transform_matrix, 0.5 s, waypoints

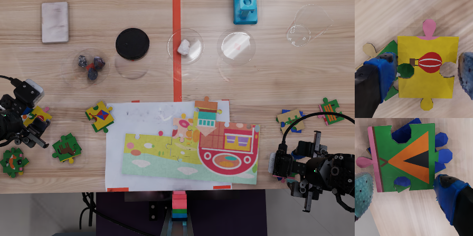R 131 -256 32, 2 18 -98, 98 -21 -1, 45. L 262 320 42, 25 -19 -95, -62 -79 0, 44. Camera 160 3 848, 11 0 -99, -2 -100 0
right matrix: 0.205 0.978 0.025 0.131 0.961 -0.206 0.184 -0.256 0.185 -0.014 -0.983 0.032; gripper: 0.045
left matrix: 0.746 -0.618 0.248 0.262 -0.587 -0.786 -0.195 0.320 0.316 0.000 -0.949 0.042; gripper: 0.044

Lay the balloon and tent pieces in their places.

right matrix: 0.133 0.990 0.050 0.209 0.973 -0.140 0.182 -0.182 0.187 0.025 -0.982 0.046; gripper: 0.041
left matrix: 0.274 -0.958 0.080 0.232 -0.911 -0.285 -0.298 0.153 0.308 0.009 -0.951 0.043; gripper: 0.041
